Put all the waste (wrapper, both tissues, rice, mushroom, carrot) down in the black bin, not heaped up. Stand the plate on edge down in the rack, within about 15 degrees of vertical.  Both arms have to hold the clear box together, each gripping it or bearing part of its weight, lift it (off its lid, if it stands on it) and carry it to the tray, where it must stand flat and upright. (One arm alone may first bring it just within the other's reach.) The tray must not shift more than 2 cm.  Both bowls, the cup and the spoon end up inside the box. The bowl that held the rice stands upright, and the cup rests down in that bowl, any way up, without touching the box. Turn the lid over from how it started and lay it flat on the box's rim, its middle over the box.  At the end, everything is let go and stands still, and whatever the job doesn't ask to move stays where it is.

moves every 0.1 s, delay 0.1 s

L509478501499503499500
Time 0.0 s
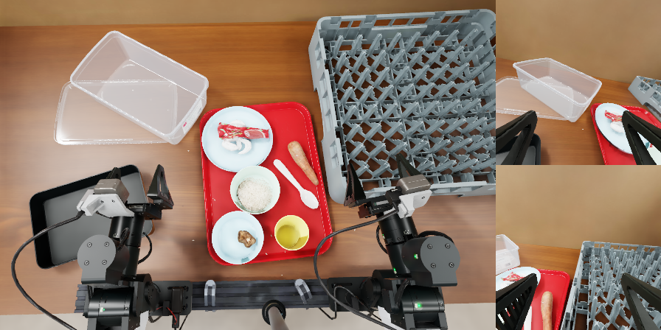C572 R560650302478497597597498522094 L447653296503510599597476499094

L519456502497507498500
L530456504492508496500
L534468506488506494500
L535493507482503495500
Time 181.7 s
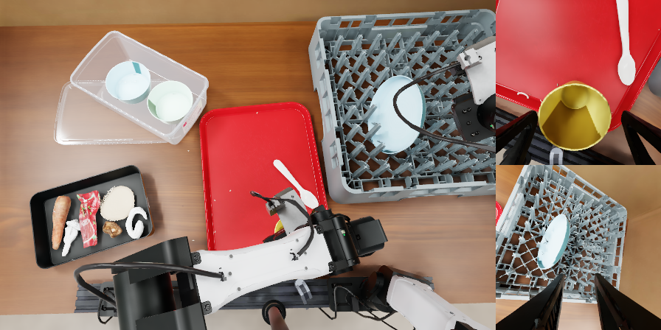C572 R597628316516576563587459528035 L526678267491597524585495552093

R498502500 L495516499499500505495
R498502499 L496514500499500505491
R498502499 L496513500499500505491
L496513500499500505491
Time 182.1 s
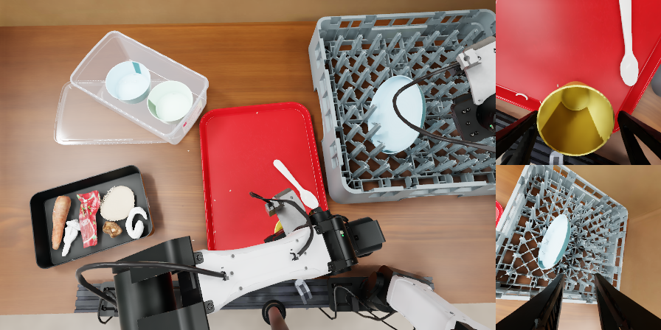C572 R597628316515577562587460528035 L526679267491597524585495552081

L496513499499500505491
L497512499499500504491
L496513499499500505491
L496513499499500505495
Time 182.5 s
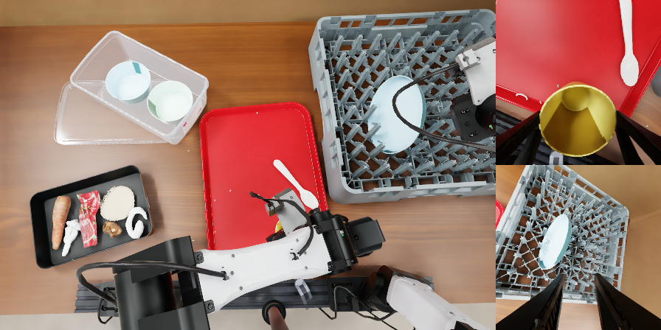C572 R597628316515577562587460529035 L526679267491597524585495552076

L496512499499500505495
L496512499499500505495
L497512499499500504506
L497513499499500504500
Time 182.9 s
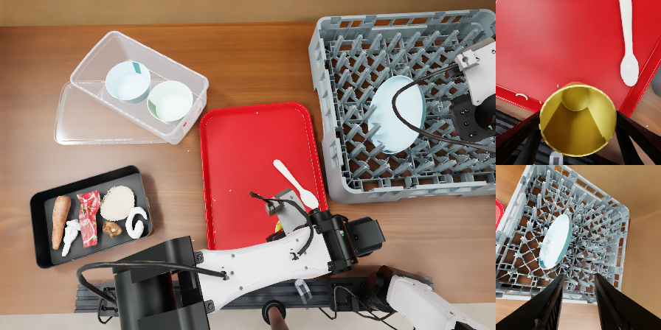C572 R597628316515577562587460529035 L526679267491597524585495552076

L496513499499500505500
L496513499499500505500
L496512499499500504500
L497513499499500505500
L496513499499500505500
L497512499499500504500
L496513499499500505500
L496513499499500505500
L497512499499500504500
L497513499499500504500
L496513499499500505500
L496513499499500505500
L497512499499500504500
L497512499499500505500
L498488504500500500500
L500463508502500496500
L488449522502501496500
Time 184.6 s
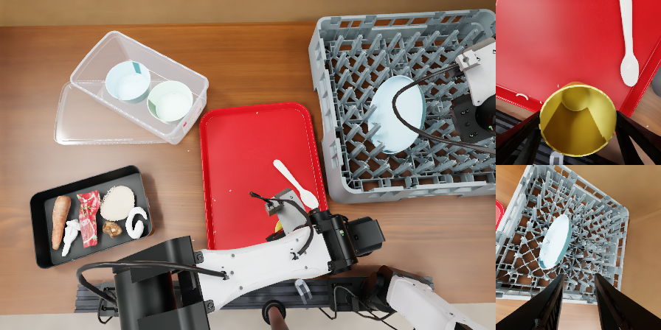C572 R597628316515577563587460529035 L524678268489597523585497552076

L480440534503501494500
L473453537503502497500
L472468532502503500500
L474478528502505502500
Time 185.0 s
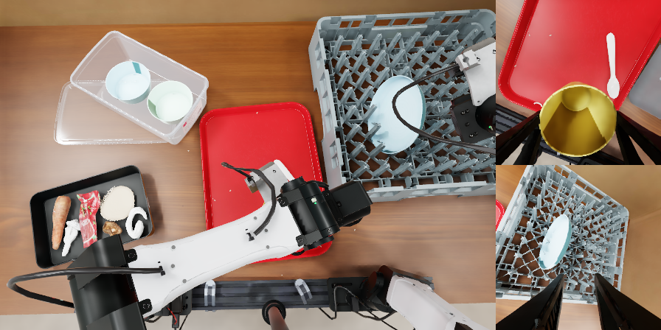C572 R597628316515577563587460529035 L516662278494597525584491554076

L482484520502505502500
L482482521502504501500
L480481524502504501500
L476477530503503500500
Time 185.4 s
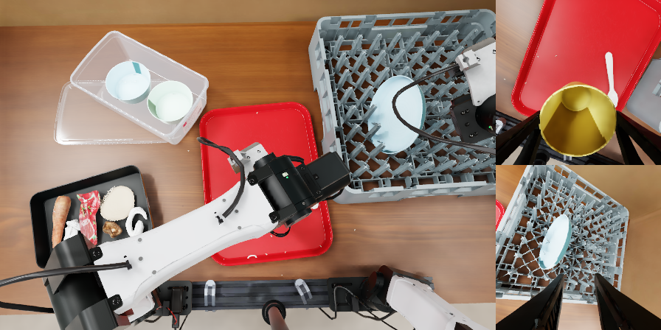C572 R597628316515577563587460529035 L508658286494596526584491553076

L483479523503504500500
L483479523503504500500
L480481525502504501500
L474480529502503501500
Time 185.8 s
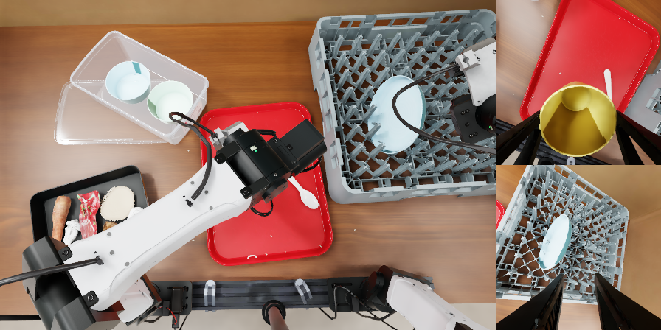C572 R597628316515577563587460529035 L501653294494596528585490552076

L482483521502504501500
L483487522500505501500
L481491526499505502500
L475493532498504504500
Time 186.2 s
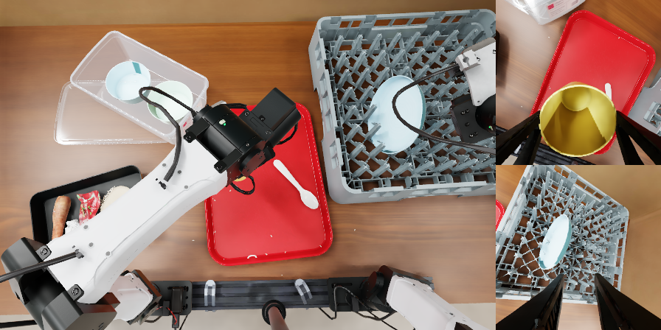C572 R597628316515577563587460529035 L493649302494596529585489552076

L484497522498504504500
L485498522498505503500
L482496525498505503500
L476492532498503502500
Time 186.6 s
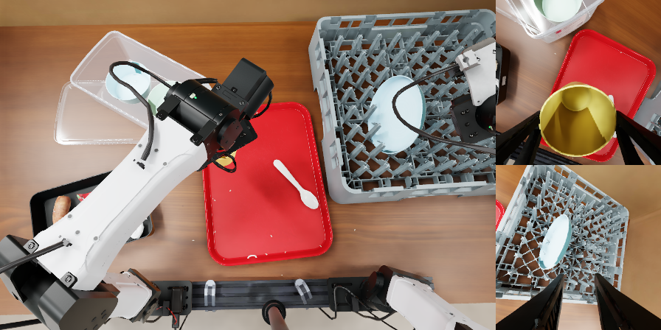C572 R597628316515577563587460529035 L485646310493596529585491551076

L483495524498504502500
L484497524498504502500
L482497526498505502500
L476495532498504502500
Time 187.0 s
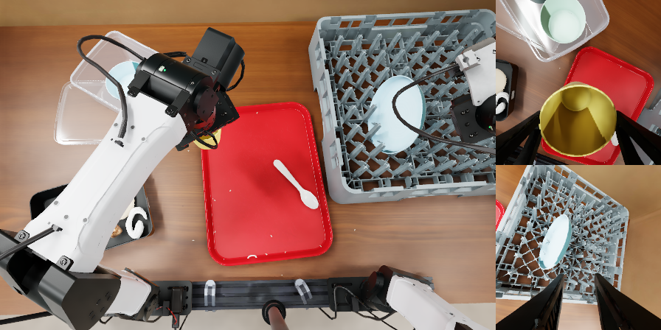C572 R597628316515577563587460529035 L477643318493595530586491551076

L483498524498504502500
L484498524498504501500
L483498527498504501500
L476497533498503501500
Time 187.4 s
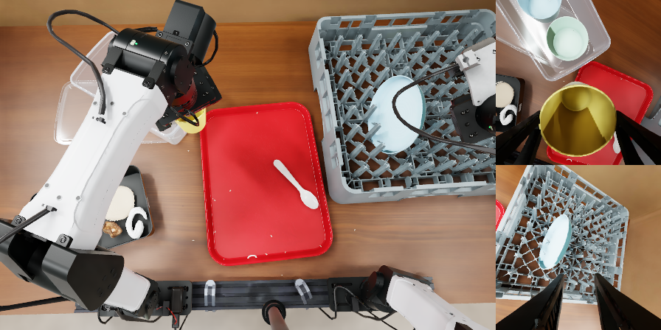C572 R597628316515577563587460529035 L469640326493595530586491550076

L483501525497504501500
L484503525497504501500
L483503528498504501500
L476503535498503501500
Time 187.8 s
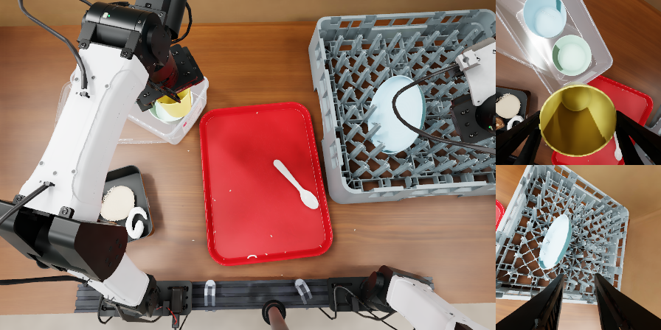C572 R597628316515577563587460529035 L461638334493595530587491549076

L483505525498503501500
L485510526498504500500
L487512528498504500500
L484514530498503500500
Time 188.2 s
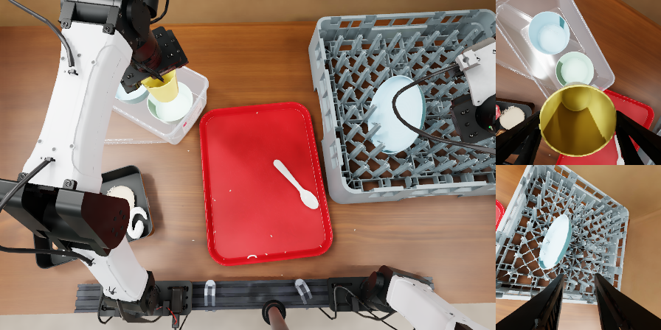C572 R597628316515577563587460529035 L454638343493595531587491548076

L485516525497503500500
L492519517496503500500
L498520512496503500500
L501521509496502500500
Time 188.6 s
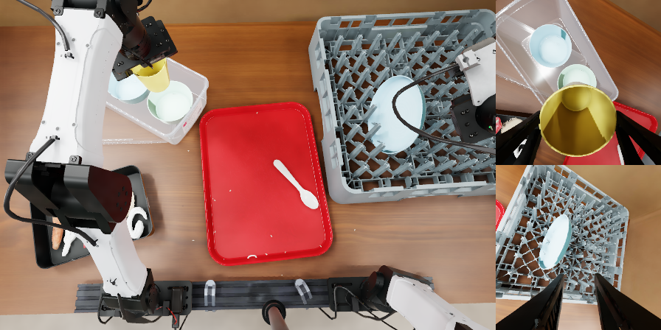C572 R597628316515577563587460529035 L449641348492595529588492547076

L502521509497501500500
L501521509497501500500
L500523506495501500500
L500525505495501500500
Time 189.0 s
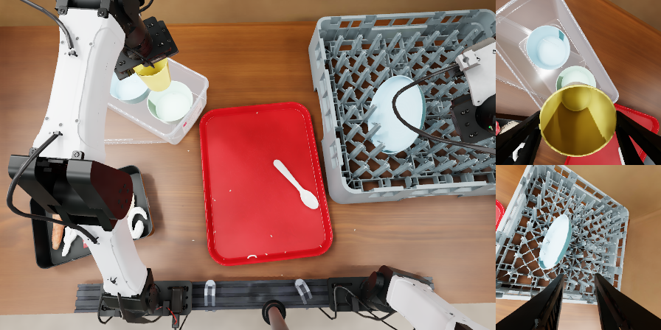C572 R597628316515577563587460529035 L449643350493595530588492546076

L500526506495500500500
L500524505495500500500
L500521504495500500500
L500519503496500500500
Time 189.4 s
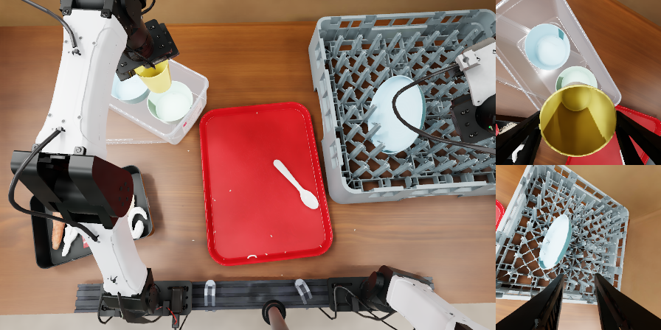C572 R597628316515577563587460529035 L449645350493595529588493547076

L500518503496500500500
L501517503496500500500
L501515503496500500500
L501515503496500500500
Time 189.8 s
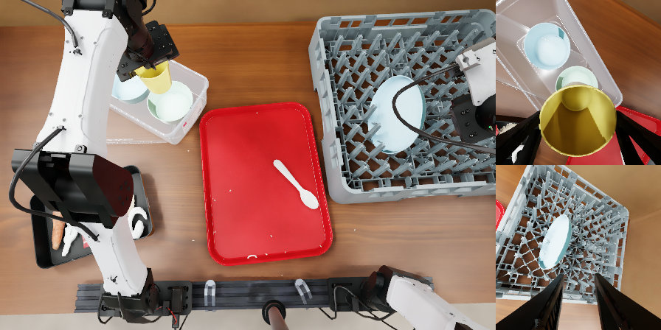C572 R597628316515577563587460529035 L449646351493596528588493547076

L501515503496500500500
L501514503497500500500
L501513503497500500500
L501511502
L501509502
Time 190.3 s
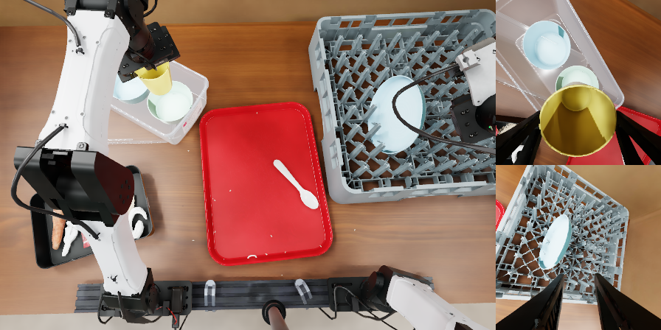C572 R597628316515577563587460529035 L449647351493596527588494547076

L501509502
L501509502
L501509502
L501509502
L501508502
L501505501
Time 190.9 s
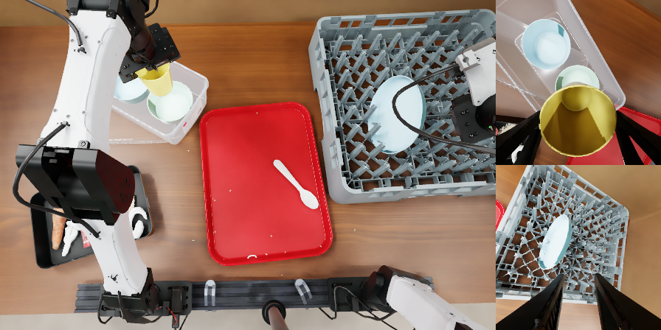C572 R597628316515577563587460529035 L449649351492596526588495547076

L500501501
hold
hold
L501507501503500498500
L501515502506500496500
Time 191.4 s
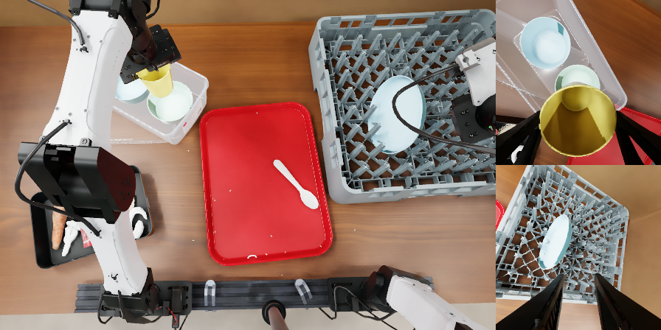C572 R597628316515577563587460529035 L449651353493596527588493547076

L500526496503500497500
L499522494503500498500
L500512496504500499500
L500511495502501499500
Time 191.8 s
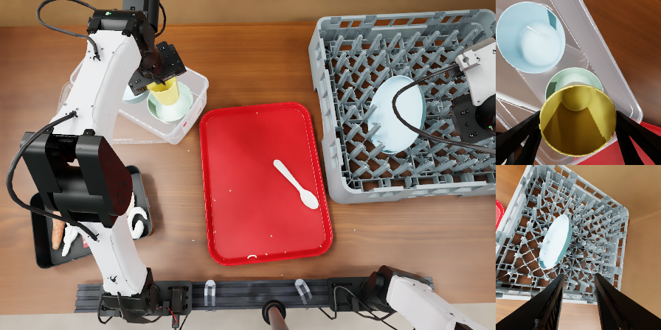C572 R597628316515577563587460529035 L449667353495596527588492547076

L500509496
L499508497501500500500
L499506497
L499505499
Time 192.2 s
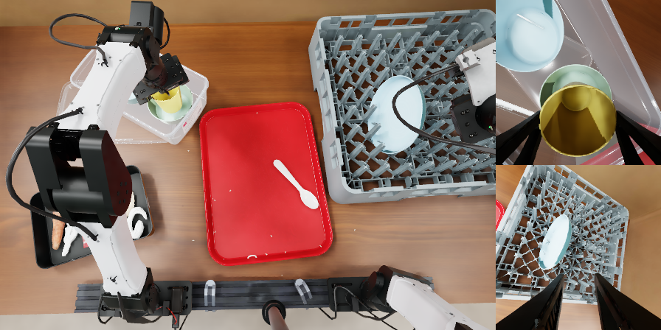C572 R597628316515577563587460529035 L450673352495596526588492547076

L499507498500500500500
L499504497
L499504498
L499507498
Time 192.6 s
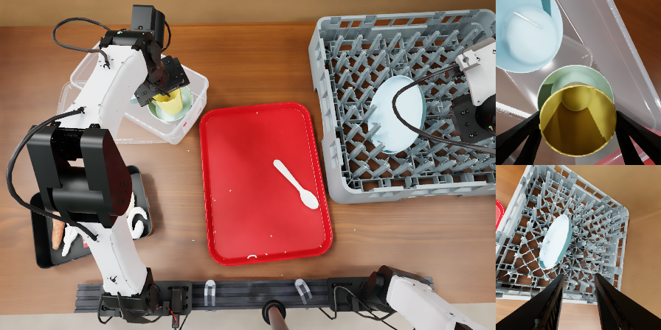C572 R597628316515576563587460529035 L450675352495596527588491547076

L499509497
L499510497
L499510498
L499508498
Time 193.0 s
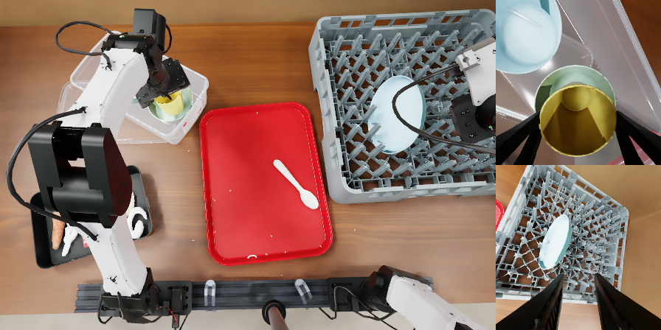C572 R597628316515576563587460529035 L450677352495596527588491547076

L499506497
L499505497498500500518
L499504497499500500518
L499504498499500500510
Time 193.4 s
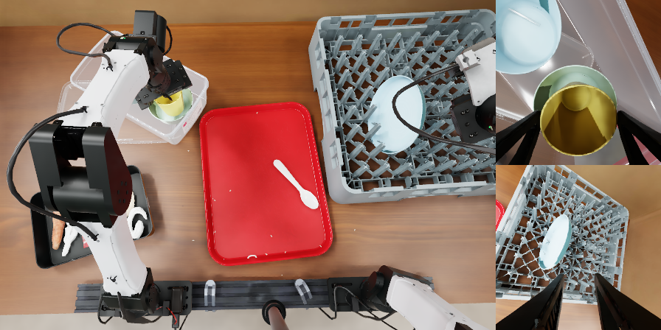C572 R597628316515576563587460529035 L450677352495596527588491547092

L499504498
L499504498
L499504497
L499504497
L499504498
L499504497
L499504497
L499504497
L499504497
L499504497
L499503498
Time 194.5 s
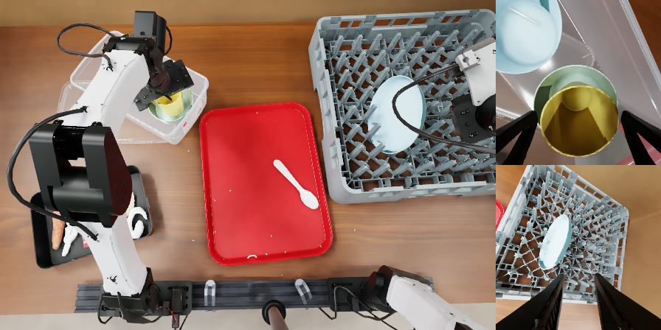C572 R597628316515576563587460529035 L449678352495596526588491547093

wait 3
L506476502504502500500
L511452504508503500500
L520445496507502500500
L528439492507502500500
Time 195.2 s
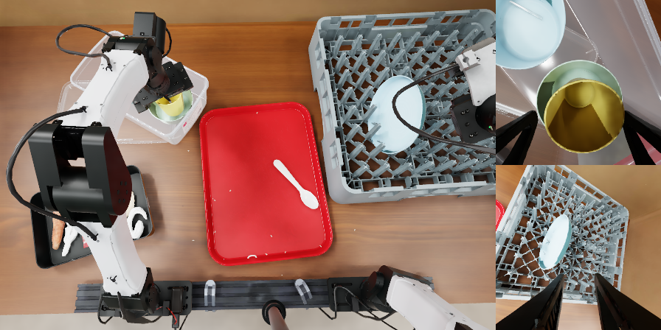C572 R597628316515576563587460529035 L450676350495597524588493546093

L536441485506501500500
L529452489506499501500
L527461486507497501500
L527466483507496502500
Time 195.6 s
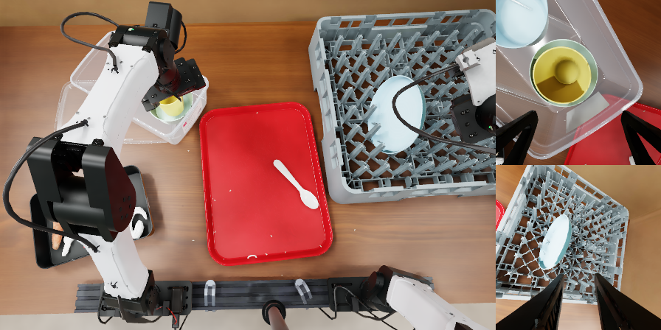C572 R597628316515576563587460529035 L460666345497597524590492544093

L532467474506496502500
L526473476504496502500
L526478476504495501495
L526483475504495502495
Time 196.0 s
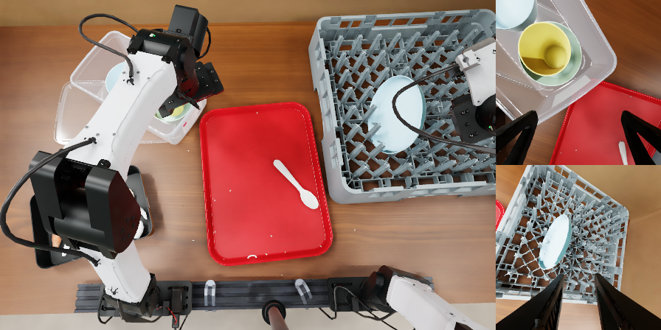C572 R597628316515576563587460529035 L470662339496597525590492544091

L531483470504495502491
L523482477504496501491
L522482478504495501491
L524484476504494501491
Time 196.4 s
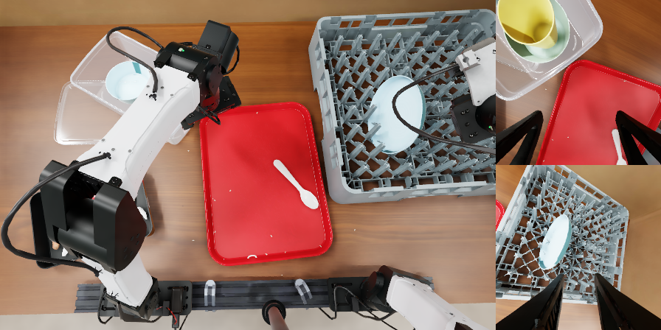C572 R597628316515576563587460529035 L480661331495597525589493545078

L530486472505494502491
L523486479505496501491
L520488480504495501491
L521492478504495502491
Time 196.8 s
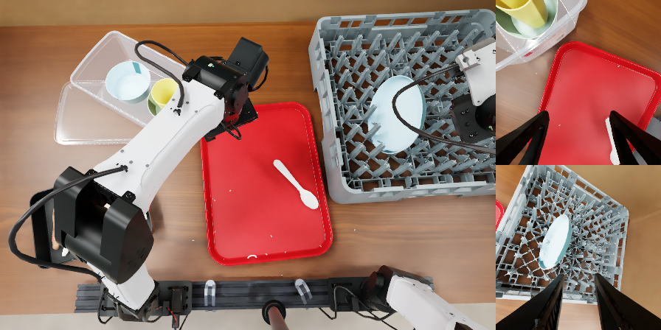C572 R597628316515576563587460529035 L489662325493597524589494546064

L528495474504495503491
L523494478503496502491
L523493483504495501491
L526494484505495501491
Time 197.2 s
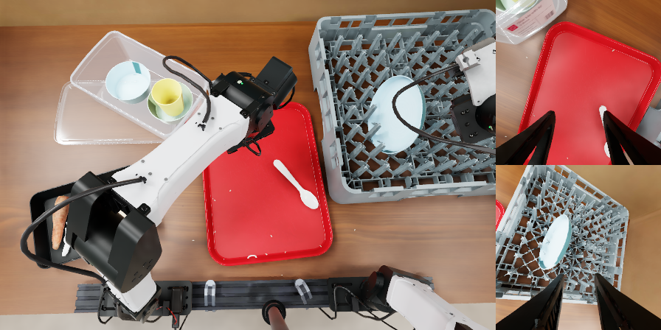C572 R597628316515576563587460529035 L498663318492597525588495547051

L534495482505495502491
L529496486505496501491
L528498488505495501491
L529497485505495501493
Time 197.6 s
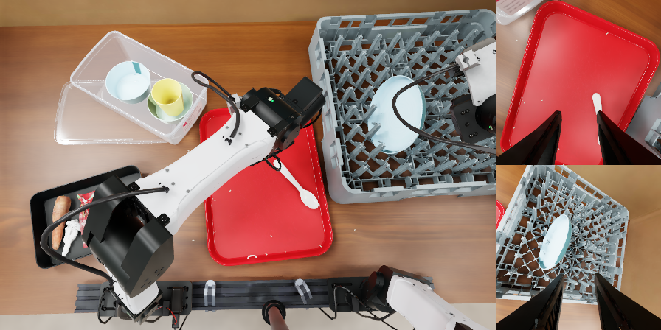C572 R597628316515576563587460529035 L508665312491596526588495548037

L534499482506495501500
L527497486505496501500
L527499487505495501500
L530500487506495501500
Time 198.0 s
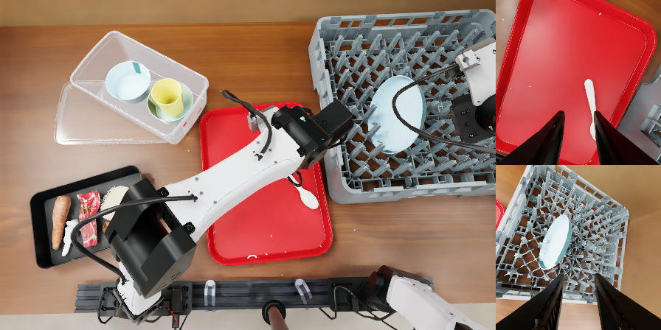C572 R597628316515576563587460529035 L518667306489596526587496549034

L535503483507495501500
L527501485506497501500
L525505489506496500500
L525508492506496500500
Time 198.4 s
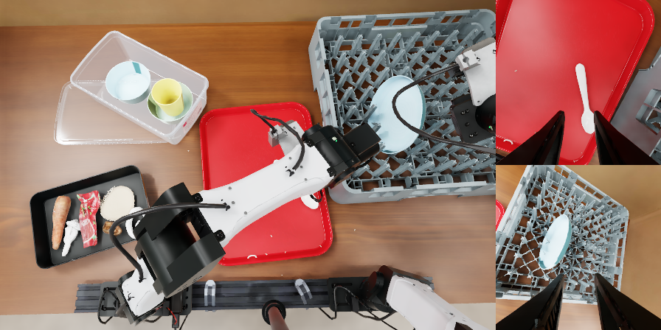C572 R597628316515576563587460529035 L527671300488595528586496550034

L526512493506496501500
L523510491505497501500
L512508498505497501500
L503505505505496500500
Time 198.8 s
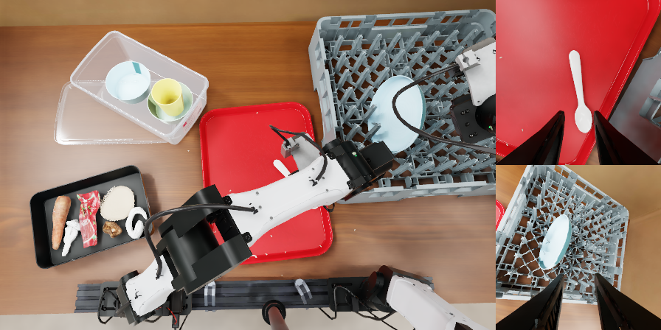C572 R597628316515576563587460529035 L533678297485595528585499552034

L500505509505497500500
L496507506504497502500
L493509505503497504500
L492509506502497503500
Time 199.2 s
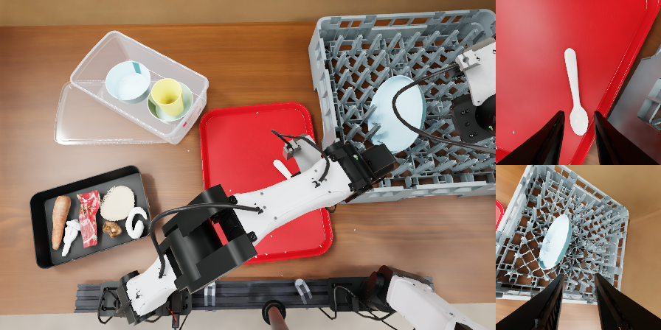C572 R597628316515576563587460529035 L533680297485594529585497553034

L492508507503497503500
L492507507503497503500
L493507507502498503500
L494505506502498502500
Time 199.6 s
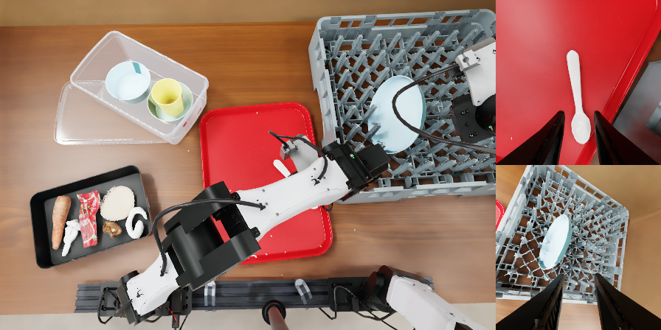C572 R597628316515576563587460529035 L532682299484594529584498554034

L495503505503498502500
L496501503503499502500
L497500502503499502500
L497499502503499502500
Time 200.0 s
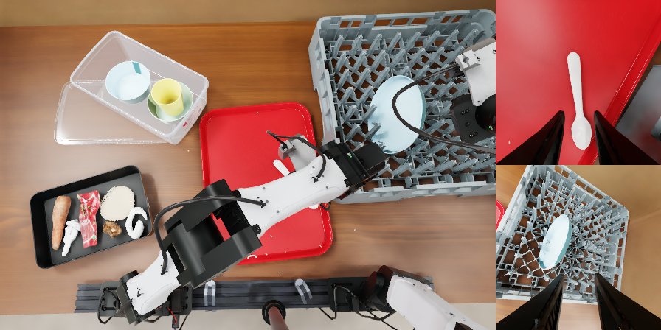C572 R597628316515576563587460529035 L532684299484594529584498555034

L497498503503499502500
L497498503503499502500
L498498503503499502500
L497498503503499502500
L498498503503499502500
L497498502503499502500
L497498503503499502500
L497498503503499502500
L498498503503499502500
L498498503503499502500
L497498503503499502500
L498498503503499502500
L497498503503499502500
L497498503503499502500
L498498502503499502500
L497498503503499502500
L497498503503499502500
L497498503503499502500
L498498503503499502500
L497498503503499502500
L498499502
L498499501
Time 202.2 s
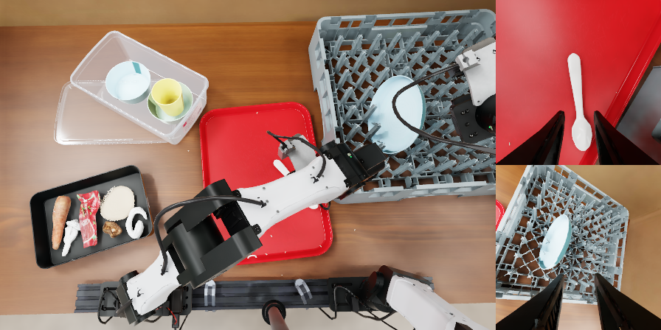C572 R597628316515576563587460529035 L531683300483594530584498555034

L498499501
L498511502
L497523503
L495531502501499503500
L493530502501499503500
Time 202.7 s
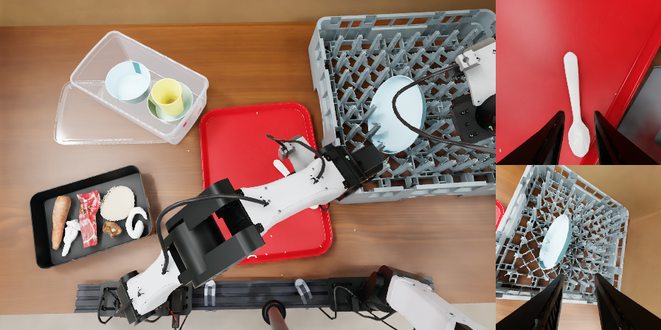C572 R597628316515576563587460529035 L532689300484594530584497555034

L494519502
L495513503
L497511504
L496509503
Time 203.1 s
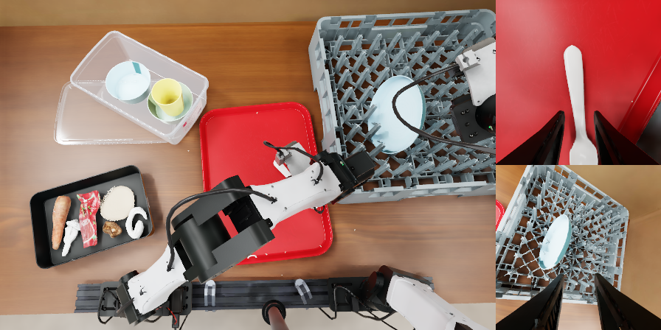C572 R597628316515576563587460529035 L531695300484594531583496555034

L494510500500500503500
L495508499499500503500
L496508498
L497506499499500502466
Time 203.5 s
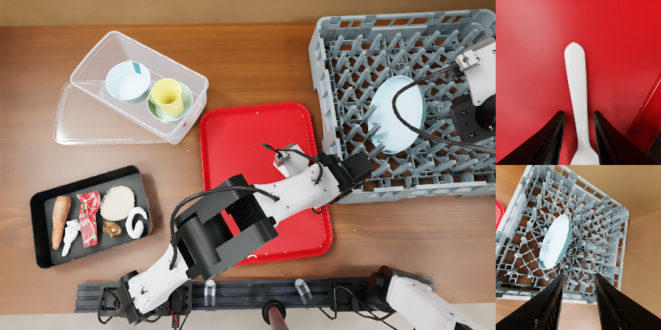C572 R597628316515576563587460529035 L530698300482594530583498555034

L497505499499500502466
L497505498499500502487
L497505498499500502487
L497505498499500502487
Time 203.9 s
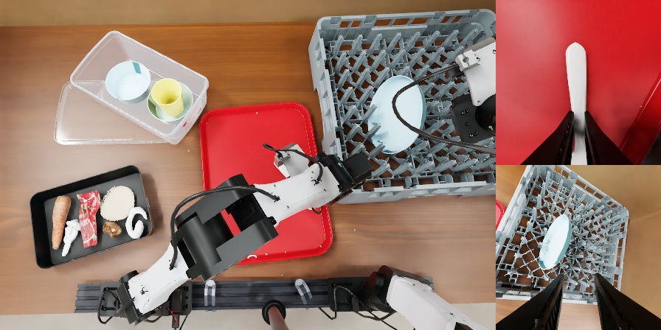C572 R597628316515576563587460529035 L530697300482594530583498555014

L498501500500500501490
L499497503502500501490
L499497503
L499498502
L499497502
L499498502
L499498503
L499498502
L499498502
L499498502
L499498503
L499498503
L499498502
L499498502
L499498502
L499498502
L499498502
L499498501
hold
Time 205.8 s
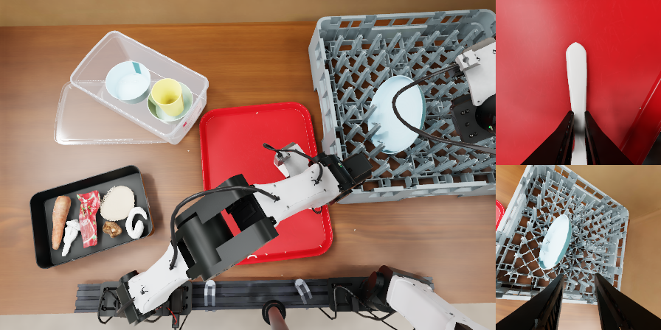C572 R597628316515576563587460529035 L530697301482593531583498555014

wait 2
L503474504502500496490
L506450508504501493490
L488435514504502494490
L474424521504502494490
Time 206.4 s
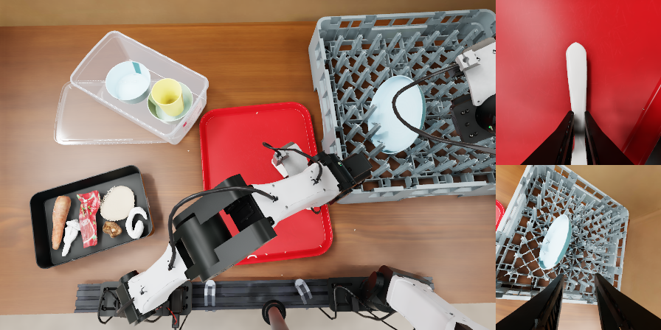C572 R597628316515576563587460529035 L528692301481593531584499555014

L466434524504503495490
L463454521502504498490
L464471516500505500490
L473480510500505501490
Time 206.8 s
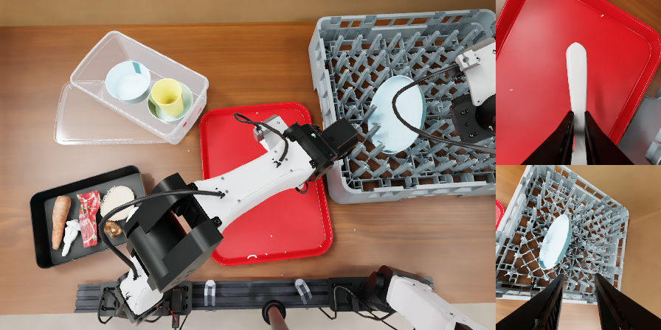C572 R597628316515576563587460529035 L516676309484593534583494555014

L474478511501505499490
L472475513501505499490
L467473517501505498490
L477477513502505497490
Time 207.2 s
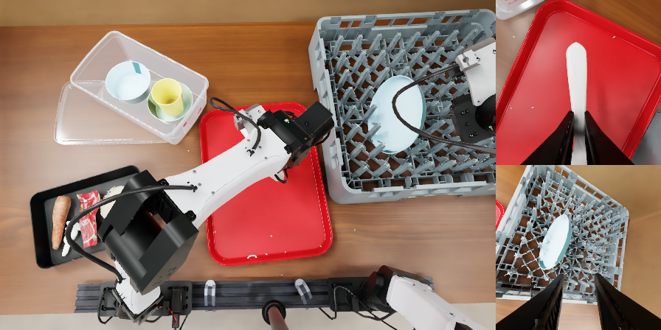C572 R597628316515576563587460529035 L505672314482592534584497554014

L478479512502505497490
L476480513501506497490
L469479517501505497490
L478481513501505497490
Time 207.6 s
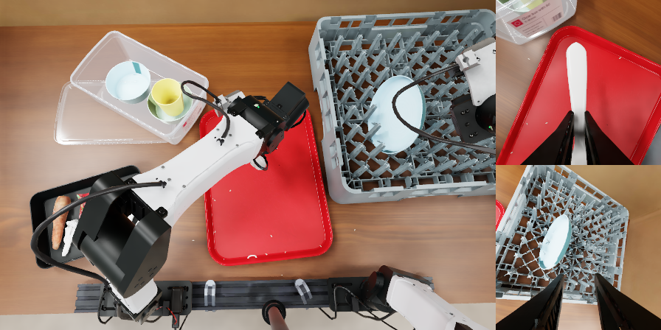C572 R597628316515576563587460529035 L494669320482592534585497553014

L480481512501506497490
L478482514501506497490
L470481518502506497490
L479482513502505497490
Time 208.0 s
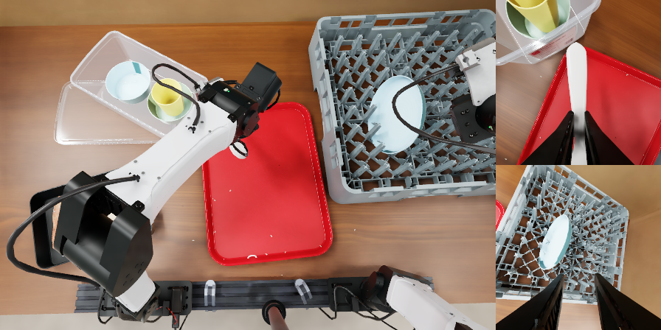C572 R597628316515576563587460529035 L484666325482592534586498551014

L482480514503506497490
L483477518504507496490
L477473525505506496490
L482471522506505495490
